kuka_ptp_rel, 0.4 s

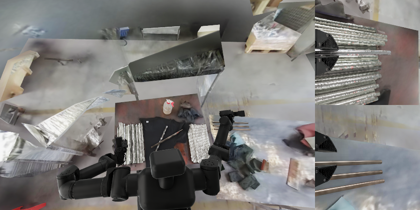R joints -28 -29 -19 -56 -68 15 -69, 437 -699 81, 3 -62 -79, -99 9 -11, 26. L joints 16 86 -42 -132 82 -7 46, 306 322 70, 62 3 -78, 5 -100 0, 14. Camera 61 35 1336, 42 -2 -91, -6 -100 0

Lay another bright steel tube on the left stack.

R: GRIP(27.3)
L: PTP_REL {A1 -0.48, A2 -5.18, A3 -0.51, A4 4.57, A5 -2.85, A6 1.99, A7 -1.31}
L: GRIP(0.0)
